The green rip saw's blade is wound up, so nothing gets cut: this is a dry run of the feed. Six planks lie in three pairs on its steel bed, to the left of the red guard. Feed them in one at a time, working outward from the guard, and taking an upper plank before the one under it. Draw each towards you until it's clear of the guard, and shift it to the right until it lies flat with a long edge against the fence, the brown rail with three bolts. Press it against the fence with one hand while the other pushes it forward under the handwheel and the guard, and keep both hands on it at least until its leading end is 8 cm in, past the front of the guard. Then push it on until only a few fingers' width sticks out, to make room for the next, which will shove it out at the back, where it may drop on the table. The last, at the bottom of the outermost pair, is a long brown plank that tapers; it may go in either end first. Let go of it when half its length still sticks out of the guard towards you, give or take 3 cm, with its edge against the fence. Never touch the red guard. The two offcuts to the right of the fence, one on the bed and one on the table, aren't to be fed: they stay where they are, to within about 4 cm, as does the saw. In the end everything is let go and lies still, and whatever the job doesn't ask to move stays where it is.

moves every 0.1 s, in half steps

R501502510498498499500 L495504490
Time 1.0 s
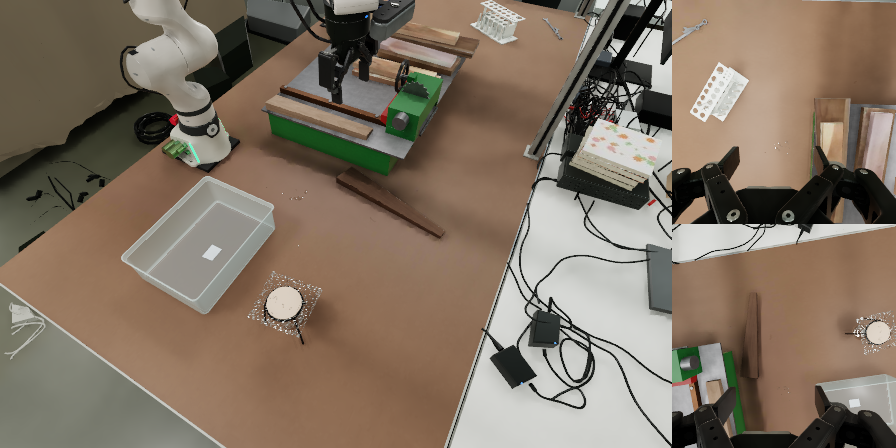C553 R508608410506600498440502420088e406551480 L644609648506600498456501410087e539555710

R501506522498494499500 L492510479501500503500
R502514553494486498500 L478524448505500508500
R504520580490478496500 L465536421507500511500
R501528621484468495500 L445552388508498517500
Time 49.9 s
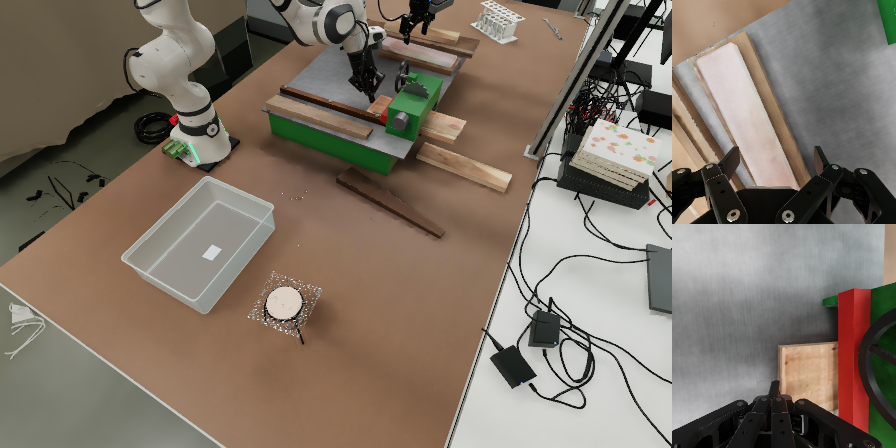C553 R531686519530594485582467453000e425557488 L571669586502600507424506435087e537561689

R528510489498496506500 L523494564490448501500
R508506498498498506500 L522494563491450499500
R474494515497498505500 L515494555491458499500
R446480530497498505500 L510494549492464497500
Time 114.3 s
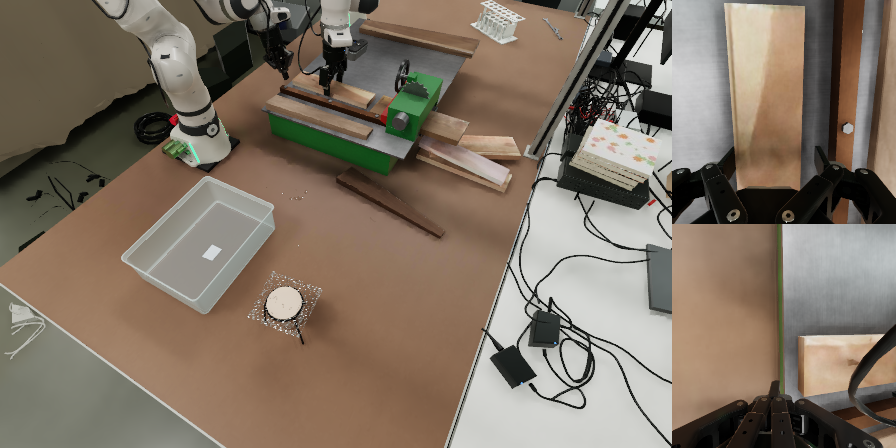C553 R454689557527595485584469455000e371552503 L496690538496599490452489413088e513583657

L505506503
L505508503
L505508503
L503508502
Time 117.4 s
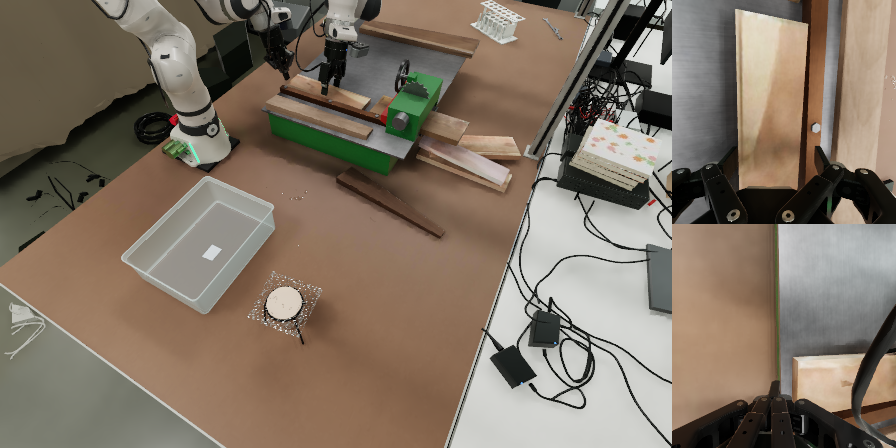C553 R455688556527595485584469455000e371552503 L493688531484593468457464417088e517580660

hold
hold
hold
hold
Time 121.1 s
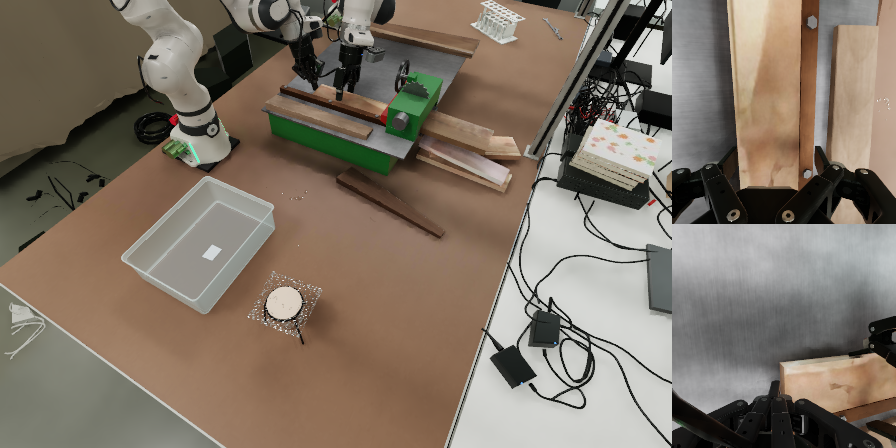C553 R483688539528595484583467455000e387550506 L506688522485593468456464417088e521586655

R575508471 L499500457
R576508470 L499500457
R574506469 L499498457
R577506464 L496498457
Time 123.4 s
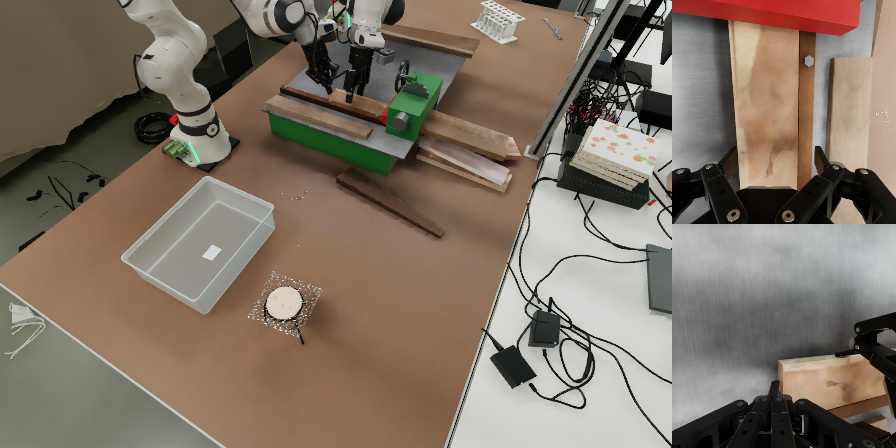C553 R495687532531593482583464457000e396550504 L514687518486594468456465417088e523590653

R562504485 L495502471
R566504482504504498500e563506478 L496504469
R575504479503504495500 L498504470
R580504475503504495500e573508475 L494502468
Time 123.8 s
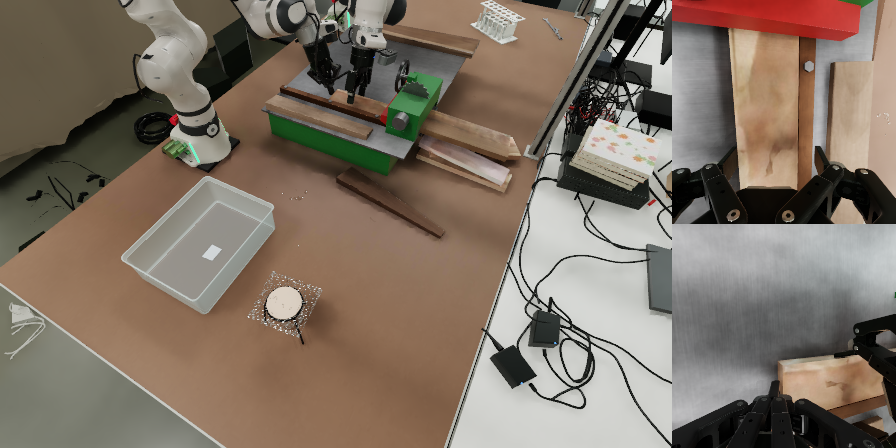C553 R496687531532593481583463457000e398550503 L515687517486594469456466417088e524591652

R577504475502504497500 L493502470
R581502476e574508473 L489502472
R585506471504504498500 L489502472
R572510477504504500500 L483504475
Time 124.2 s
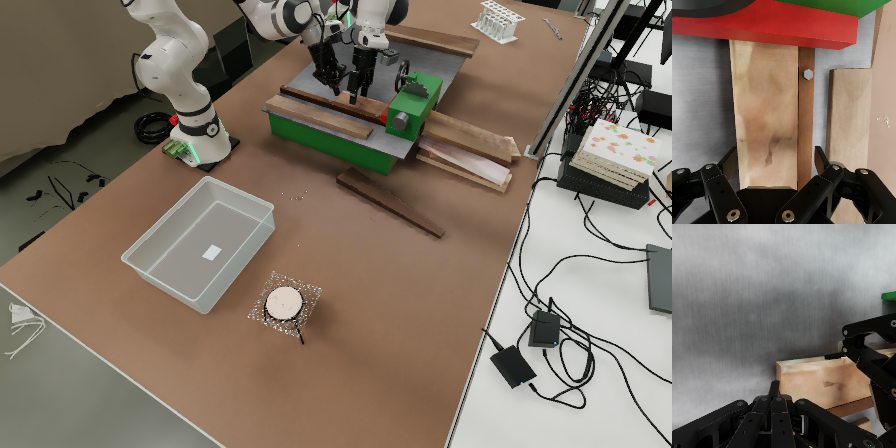C553 R501686529534592481582461458000e401550502 L517687516487594469455466417088e524592652

R553510486504504500500 L482504479
R557508484e560508476 L480504480
R556510486 L480504480
R548510488505504503500e553508479 L477502481
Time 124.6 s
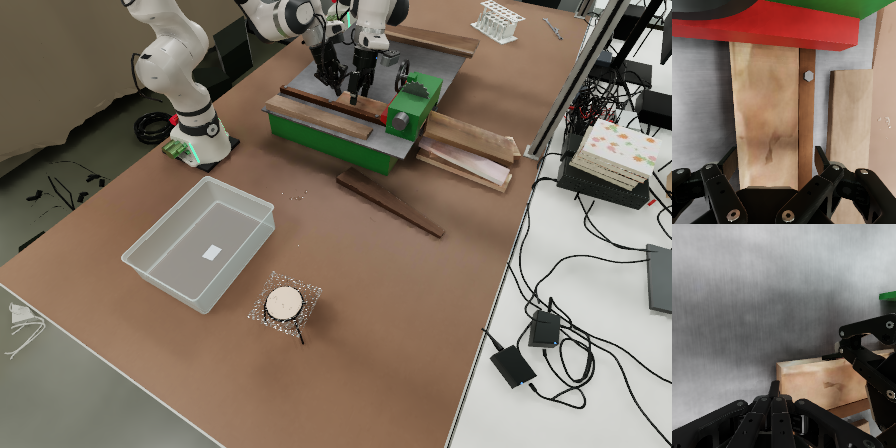C553 R503686529534592481582461458000e402551502 L517687516487594469455467417088e524593651

R548510488503504502500 L477500481
R544508487 L477500481
R500500500500500500500 L500500500500500500500
R500500500
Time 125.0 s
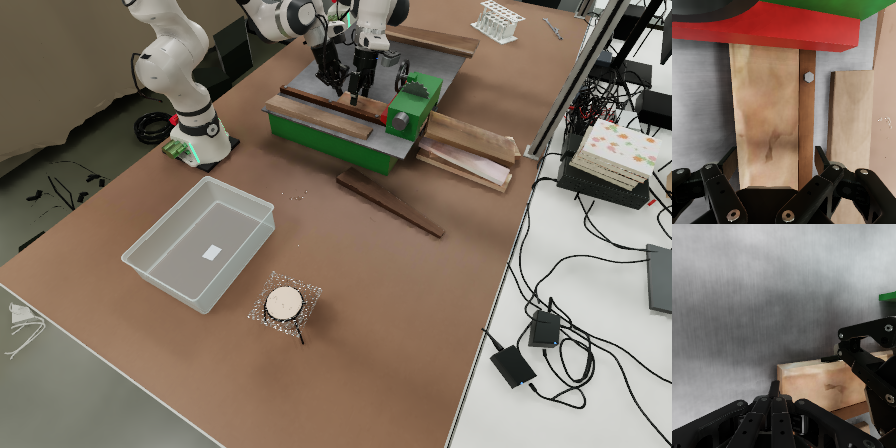C553 R503687529534592481582461457000e403551501 L518687516487594470455467417088e524593651

hold
hold
hold
hold
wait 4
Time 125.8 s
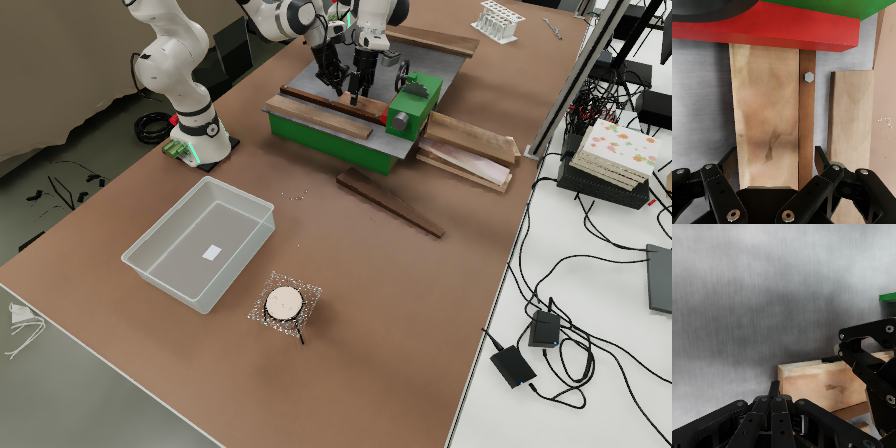C553 R503687529534592481582461457000e403551502 L518687516487594470455467417088e524593651

R501506498 L506494513
R500512500 L515488526
R507512497 L533468564504500493500
R510514495502500504500 L555448601509500489500
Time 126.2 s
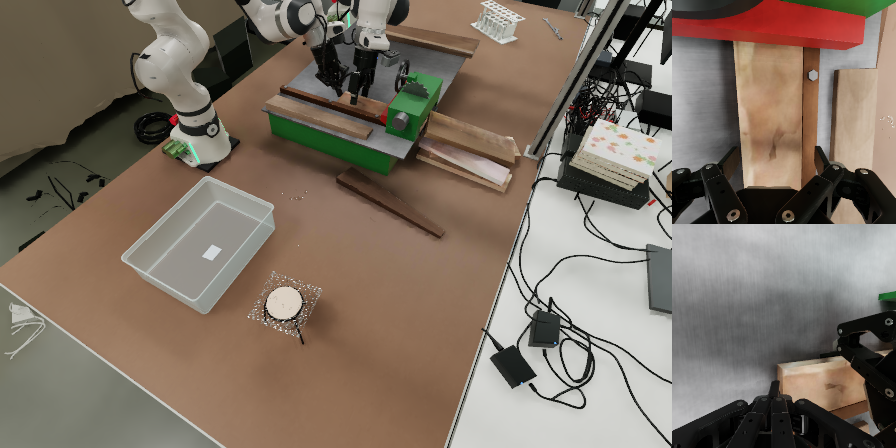C553 R503687529534592480581460458000e403551502 L518687518487595471455468417088e524591653

R520512491504500505500 L579424637514500481500
R527512487506502506500 L597410665519500474500
R536512485506500509500 L606414680523502472460
R543512484506500509500 L607422686525504471460
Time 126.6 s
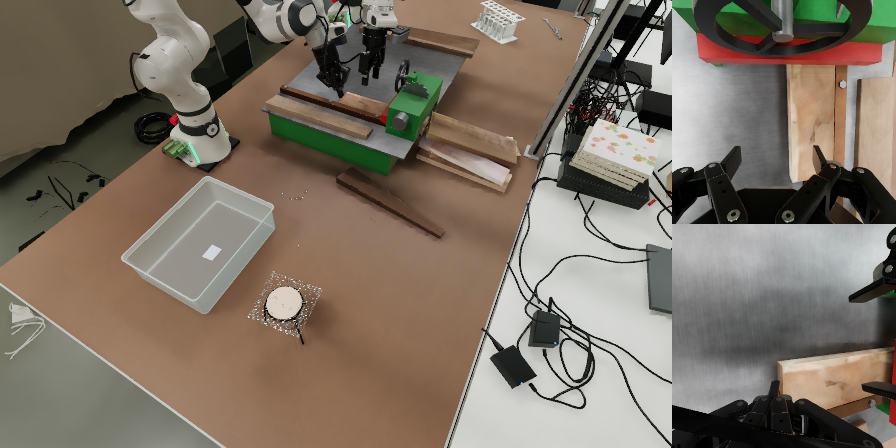C553 R505687527534592481581461457000e405551501 L529676533496597477451478415079e524577663

R554512482506500509500 L609442675519518477460
R560514479508500510500 L611460662513534482460
R564514477507500511500 L618478647510544488460
R567516476507498511500 L623488639508548491460
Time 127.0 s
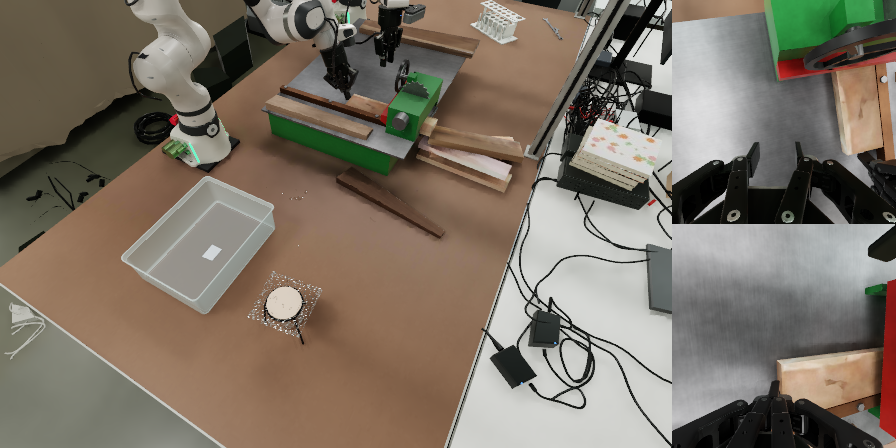C553 R511687523532593482582463455000e409552498 L545671552501599483436488424040e526567675

R567518476505498510500 L618492628505550492460
R565520475504500512500 L610492621503552495464
R565520475503500511500 L603490617503552495474
R565520475504500509500 L601490613500552496484
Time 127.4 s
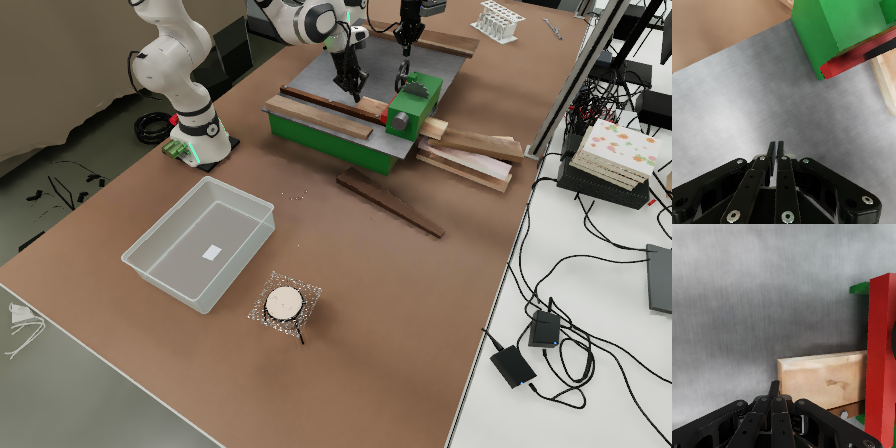C553 R519687519531594484582465455000e415553495 L563671566500599485418492443003e530562683

R565518475502498508500 L601490611500552496493
R565520472502498508500 L601490611500552496500
R566520471500498507500 L601490611502552494500
R567520469500498507500 L601490611503552495500
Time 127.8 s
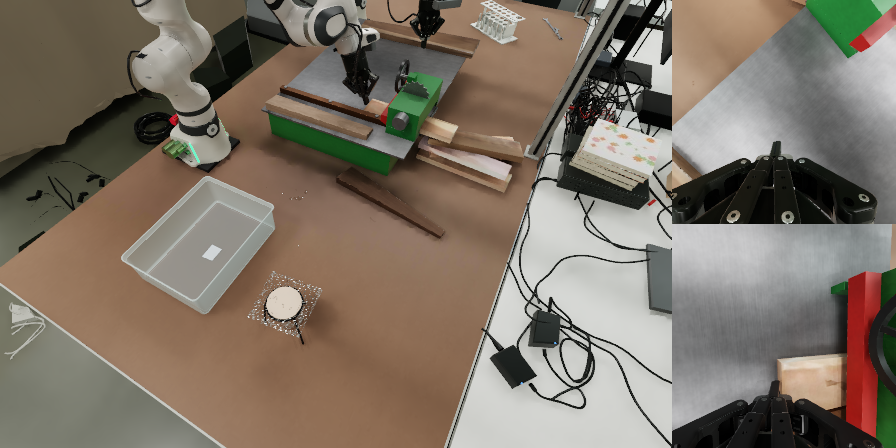C553 R526686516530594485582467454000e420555492 L580670578499599486405494468000e534560689

R558518472500498507500 L598490611505552496500
R550518477498498506500 L597490613505552496500
R526514488498498506500 L595490612504552498500
R506510499498498506500 L594490614506552499500
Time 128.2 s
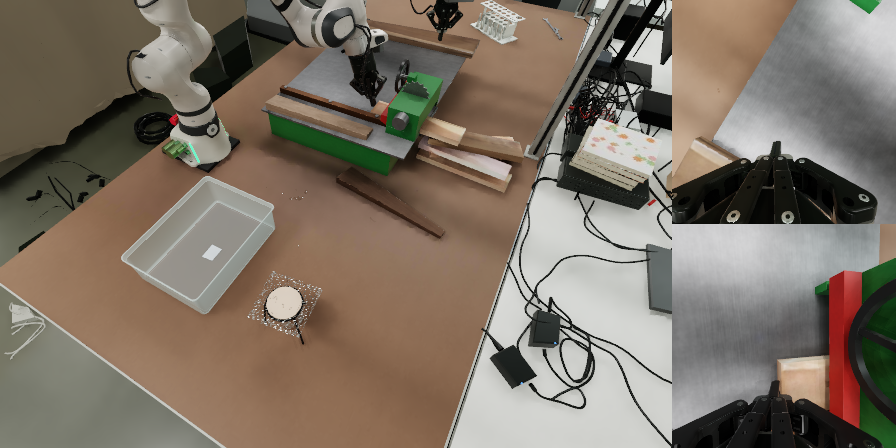C553 R531686514529594485582467454000e423556490 L597670591499599487400498495000e537559693

R472496515498498506500 L592492612506552499500
R443482530498498506500 L591492611506552499500
R404468551493498496500 L584490603506550499500
R376454559487498487500 L579490597506546499500
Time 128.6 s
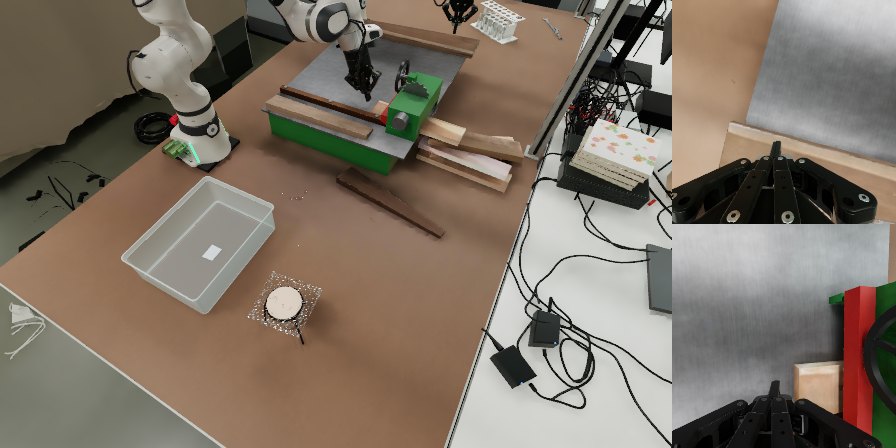C553 R525684520530594486583467455000e417554494 L612670604498599489402501522000e540559696

R355446565482500477500 L565488581504538500500
R349440568480502468500 L555488570504532500500
R348436565482504472500 L538490552504524500500
R353434561486504477500 L526492542505516503500
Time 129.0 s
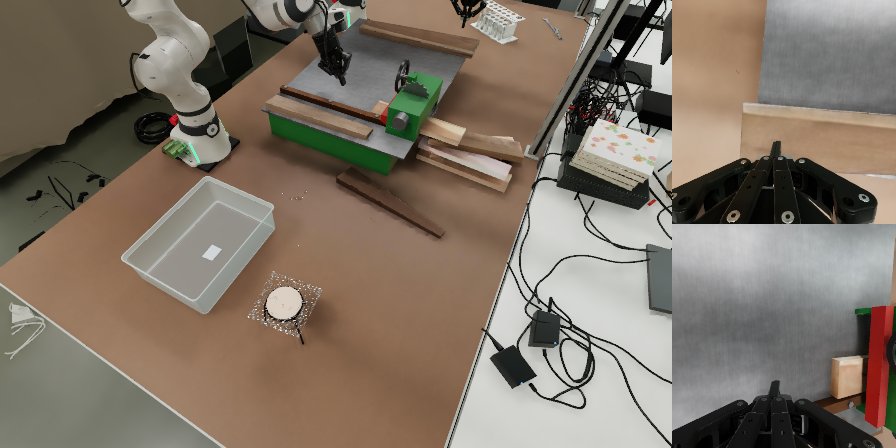C553 R504678534539590479580455459000e394551504 L621669612498599490407502537000e542559697

R355430558497504493500 L513494532505510503500
R358428557503504507500 L506496525505506503500
R365430557508502514500 L505498522
R373434559512498519500 L503498521
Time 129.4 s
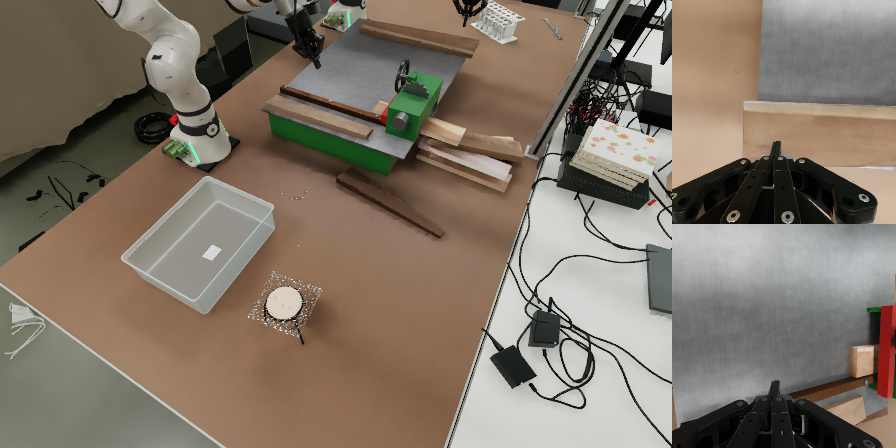C553 R483669545538590479579457456000e370553504 L622669613498599490409502540000e542559698

R390448551511498521500 L503498521
R404460544511496521500 L503498521
R430474529508496517500 L504498519
R450482523505496515500 L505498515
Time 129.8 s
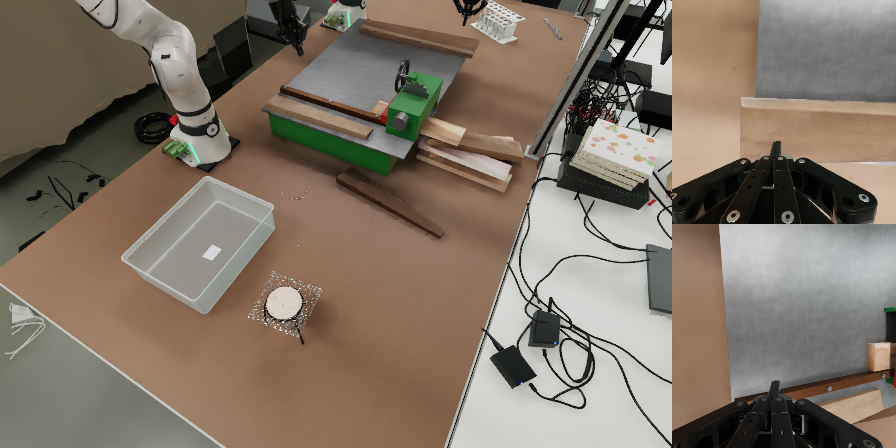C553 R470663551532593483581464454000e360555497 L622669614497600491409501541000e542559698

R469490511504496512500 L504498509
R480496509503496511500 L500498504
R487498506502498508500 L499500502
R487500506502498508500
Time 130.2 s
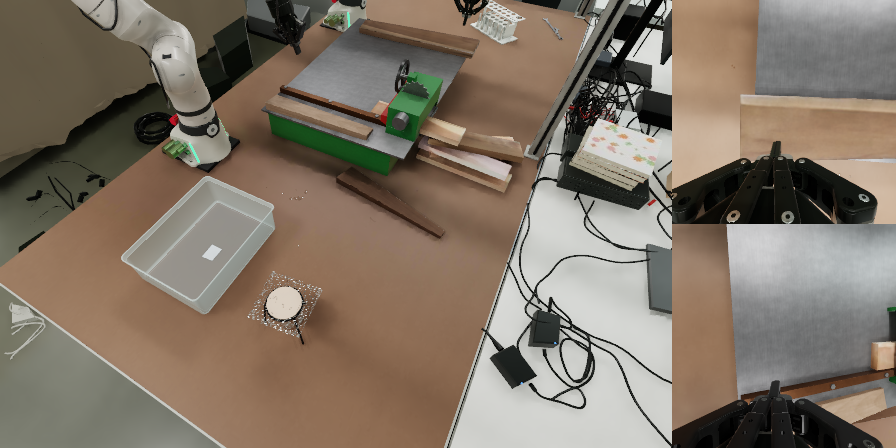C553 R468662551531594484582465454000e359555495 L622669615496600492409500540000e542559698

R489500507502498508500
R489500507502498508500
R491498506500496507500
R493498507501496506500
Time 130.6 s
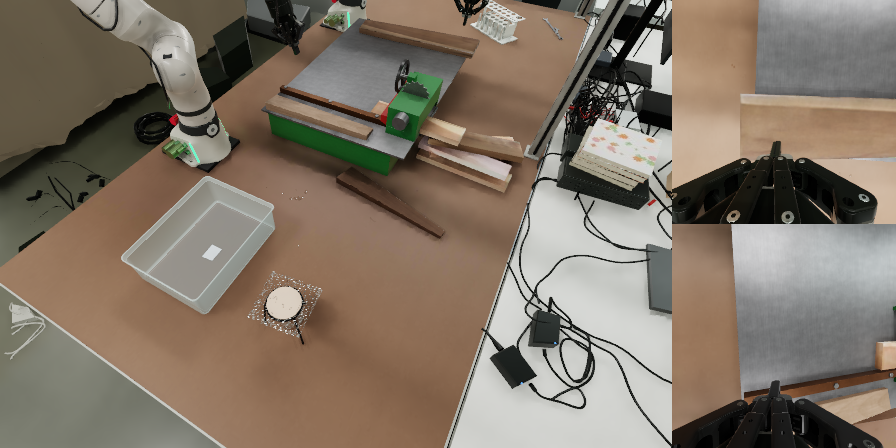C553 R467662551529595485583468455000e359555494 L622669616496600492409500541000e542559698

R497498508
R501498506
R502500504
hold
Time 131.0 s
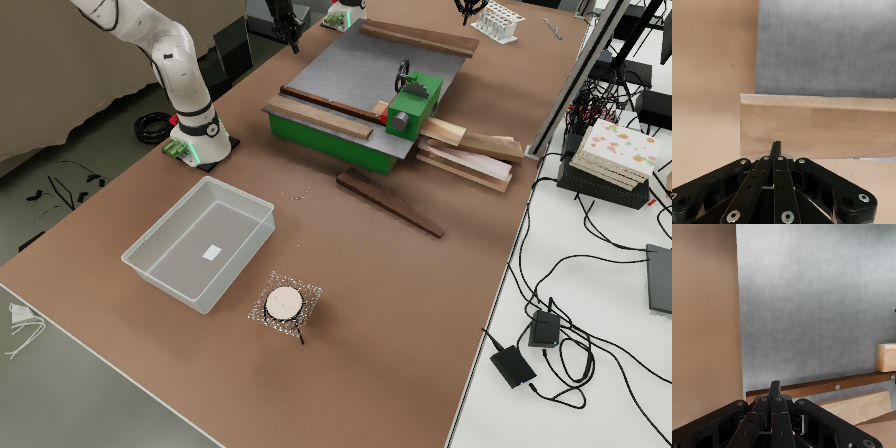C553 R467661552528595485584469455000e359555494 L622669616496600492409500541000e542559698

hold
hold
hold
hold
hold
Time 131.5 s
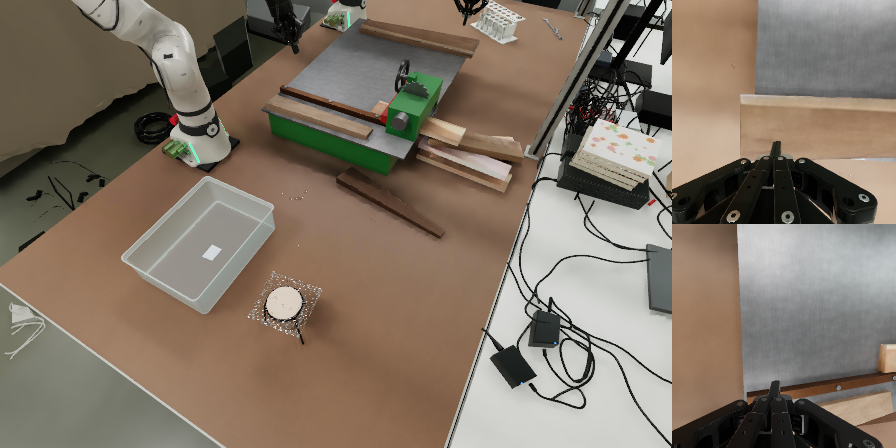C553 R466662552527595485584469455000e360555494 L622669615496600492409500541000e542559698

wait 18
L513504499
L523508498
L555520495498502499500
L586530491497504501500
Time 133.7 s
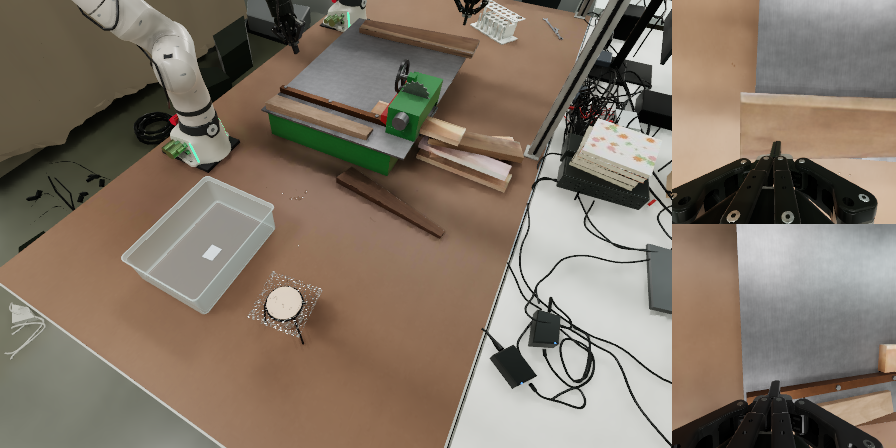C553 R467662552527595485584469455000e360555494 L623669616497600492408500540000e543560697

L618542485497506501500
L637552478496508502500
L628558474496510502500
L612558472495510504500
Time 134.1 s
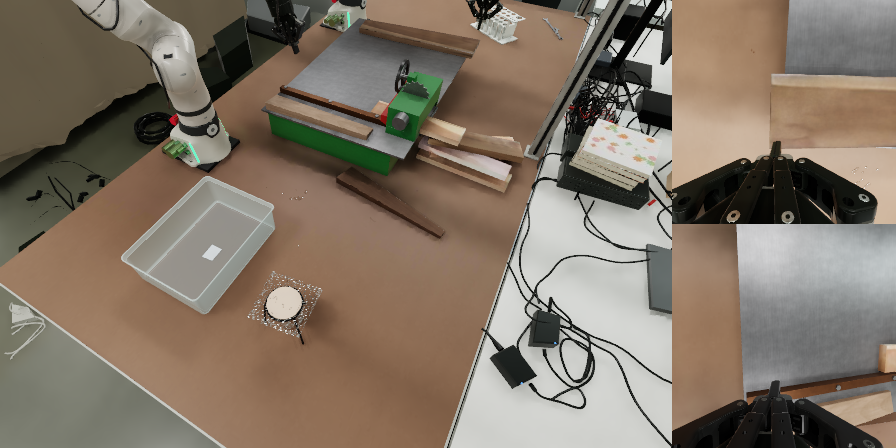C553 R467662552527595485584469455000e360555494 L639674617498600492409501541000e552565692

L579562472497508505500
L554564475497506505500
L533566478497506505500
L522568481495506504500
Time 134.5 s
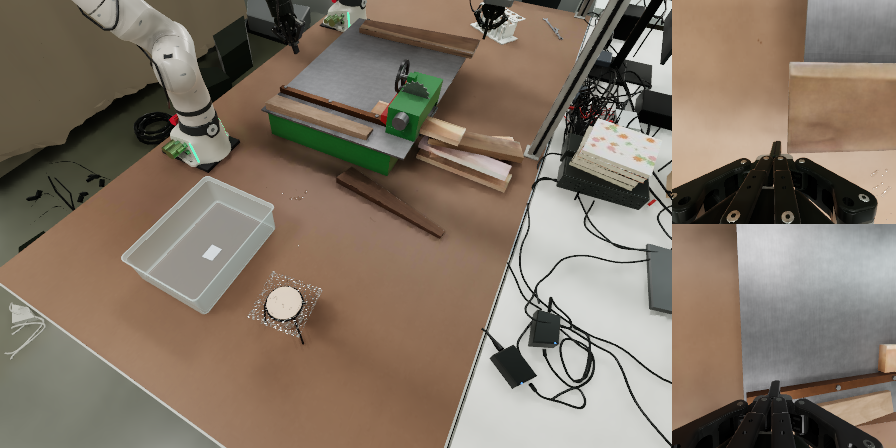C553 R467662552527595485584469455000e360555494 L645683615496600493409500542000e558571688

L521556482494506501500
L518546483494504501500
L509524486494504501500
L500508488493504500500
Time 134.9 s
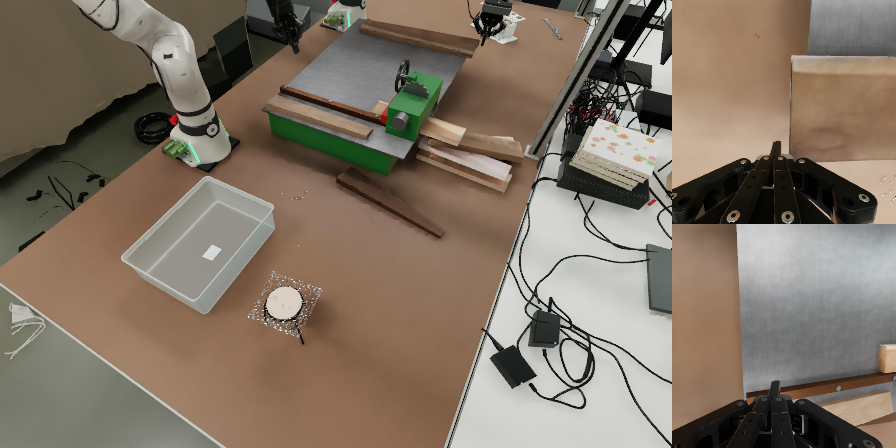C553 R467662552527595485584469455000e360555494 L645689615496600493409499542000e560573686

L484500492493504500500
L466496498493504500500
L442498506494504501500
L423498513494504501500
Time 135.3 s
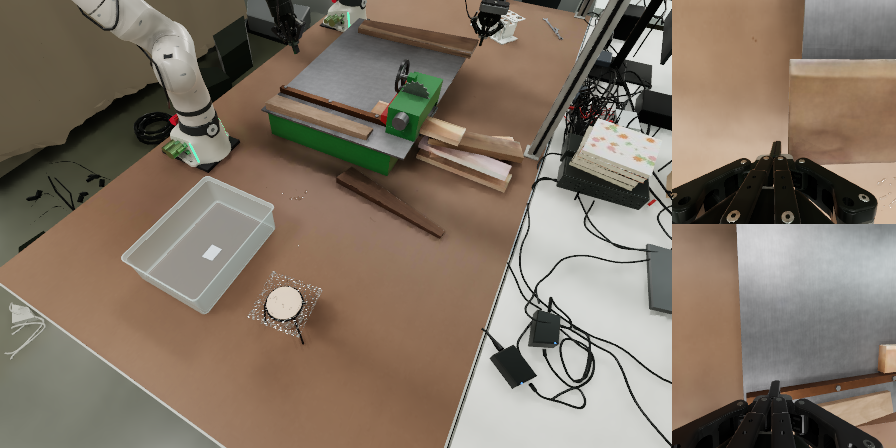C553 R467662552527595485584469455000e360555494 L642688615497600492410501543000e558571687

L405500520495504504500
L395502524495502504500
L390502528
L390502528
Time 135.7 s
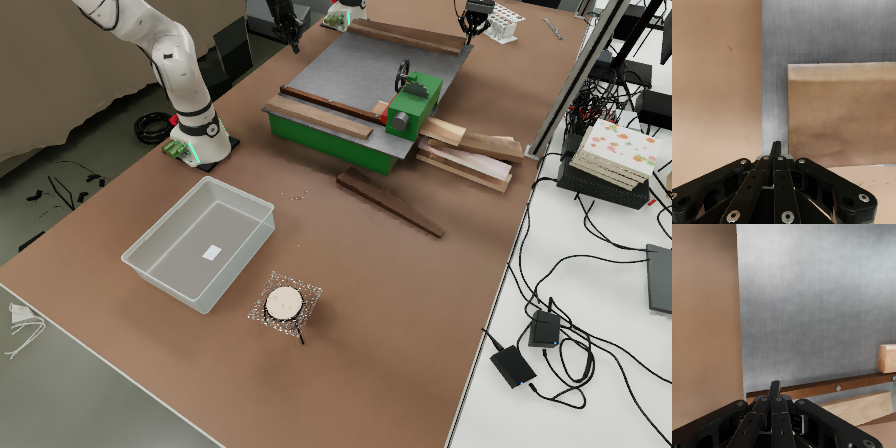C553 R467661552527595485584469455000e360555494 L630688617497600492411501545000e551565691

L390502528
L392500529
L392500529
L394500530
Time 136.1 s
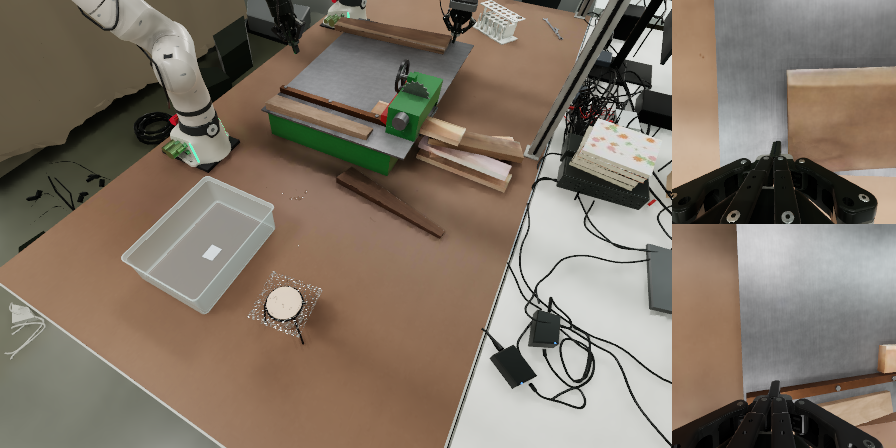C553 R467661552527595485584469455000e360555494 L616688621496600491411500545000e544560696

L395500528
L396500527
L396500527
L398500528
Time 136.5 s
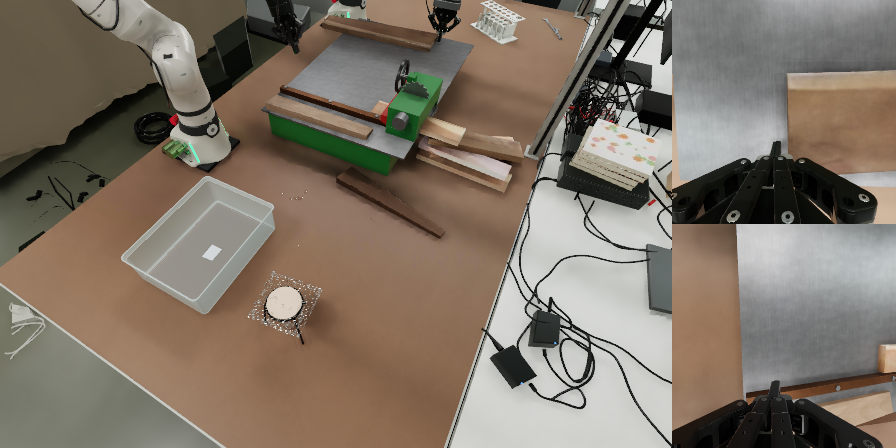C553 R467661552527595485584469455000e360555494 L602688624496600491411500545000e536556702

L404502525
L412502523
L432504518
L449504513
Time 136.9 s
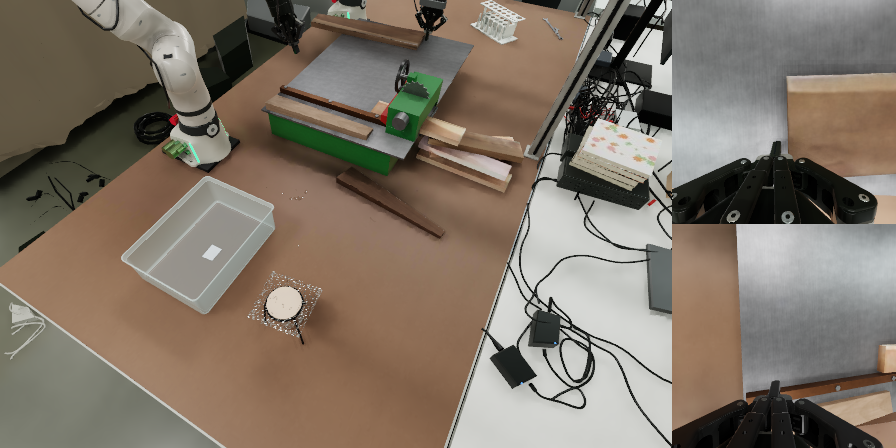C553 R467661552527595485584469455000e360555494 L591689628496600491411500545000e531554707

L471494508
L486484503
L500460500
L507440500
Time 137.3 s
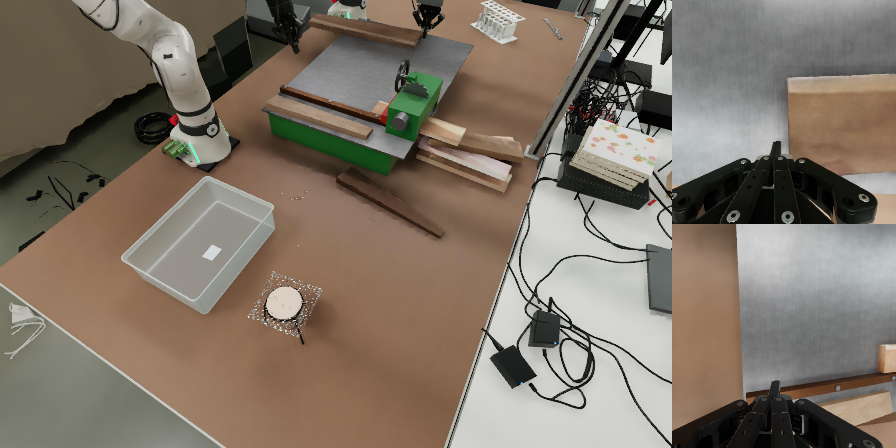C553 R467661552527595485584469455000e360555494 L589687628497599490411502545000e528553710

L497434505501498503540
L489434510503496502540
L463442517510494499540
L437448522513494499540
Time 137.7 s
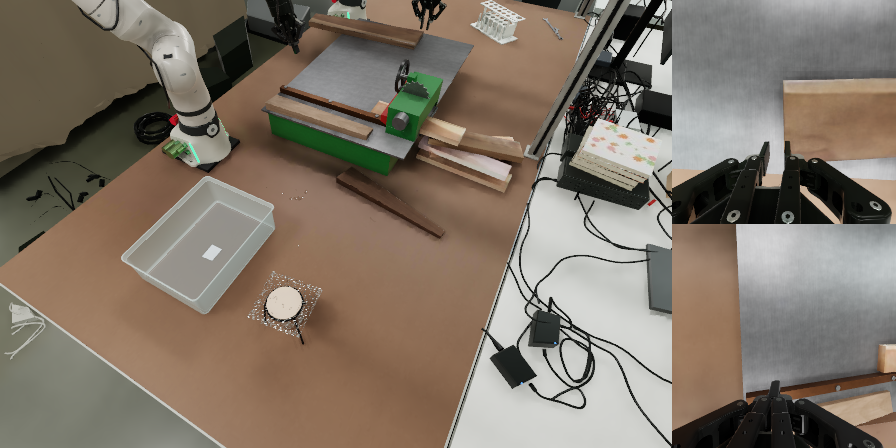C553 R467661552527595485584469455000e360555494 L587678630498600492410501543026e523552716

L421458521514494497540
L417462523512494496540
L435472521509494496540
L455478519508496498539
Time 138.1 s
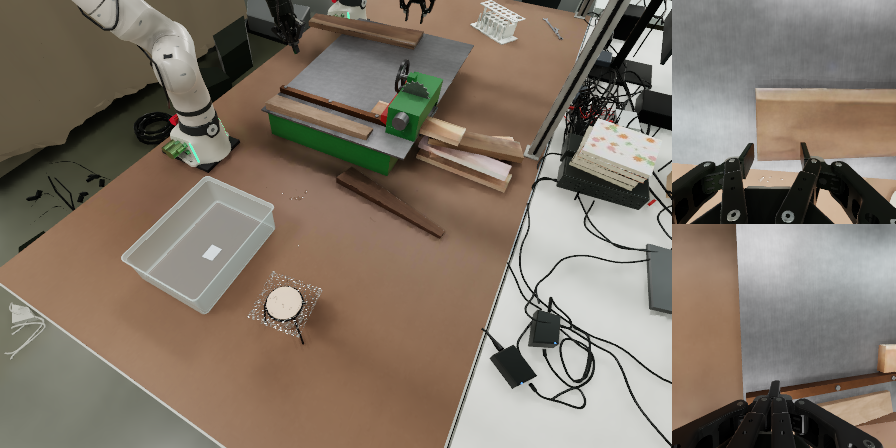C553 R467662552527595485584469455000e360555494 L576673632501600497409502541062e517551722

L474486515504498500529
L487492509503498502520
L494494506503500502511
L496496502
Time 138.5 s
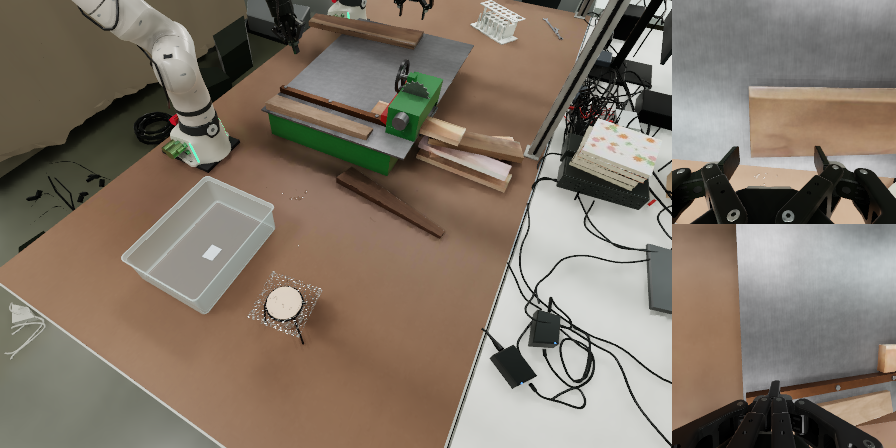C553 R467662552527595485584469455000e360555494 L574672633501600498409502540087e515552724

L496496502
L497496501
L498494499
L499494497
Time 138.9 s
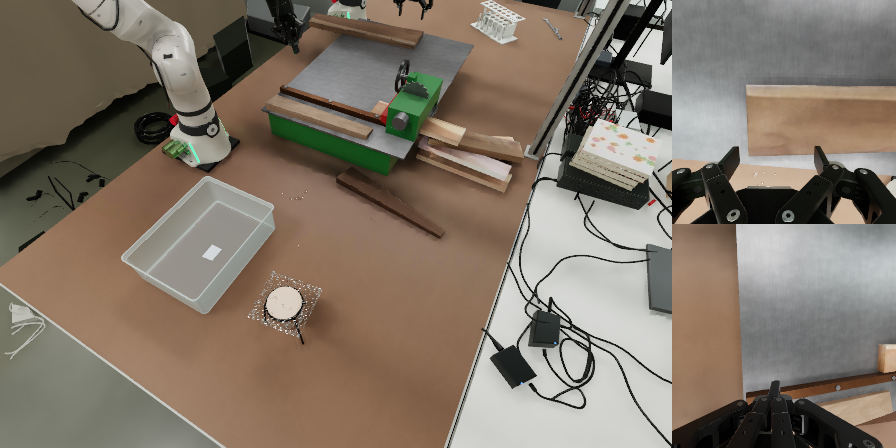C553 R467662552527595485584469455000e360555494 L573673634501600499409501541087e515552724

L500494496
L500496496
L500498496
hold
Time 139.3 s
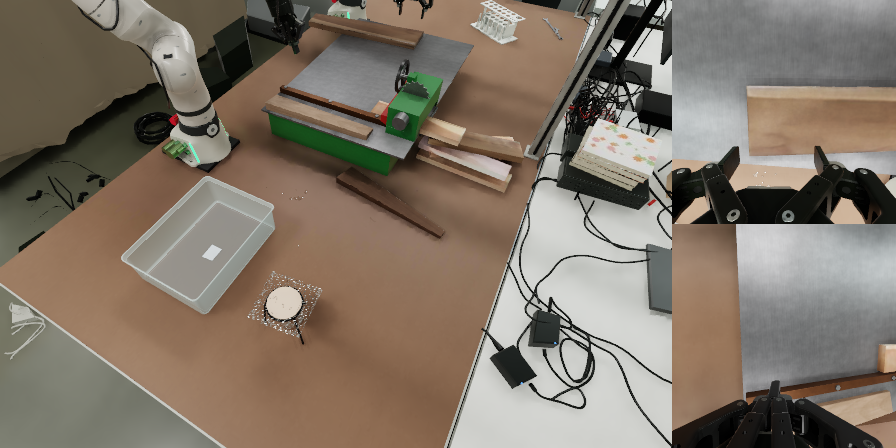C553 R467662552527595485584469455000e360555494 L573672634500600500409501541087e515552724

hold
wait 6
L493506507503498499500
L483508515
L456514541510498495500
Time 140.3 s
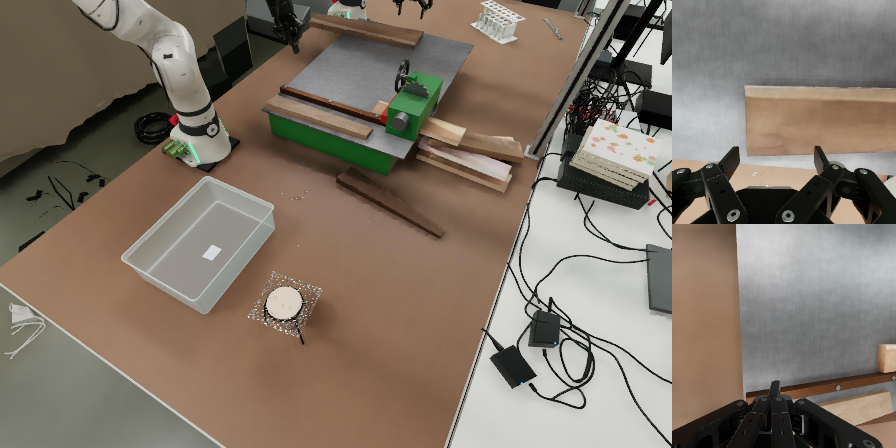C553 R467662552527595485584469455000e360555494 L572672634500600501408500540087e514552725

L432520566517498492500
L407524591522496488500
L392524607524496484500
L390524615525496483500
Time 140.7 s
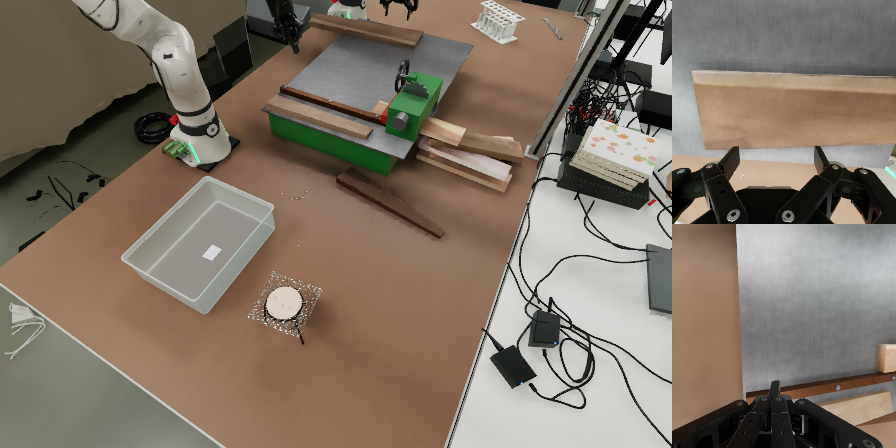C553 R467662552527595485584469455000e360555494 L559677645502599514407497538087e510552729

L393524617523496482500
L410522606521498482500
L423522596517498485500
L447530573512498489500
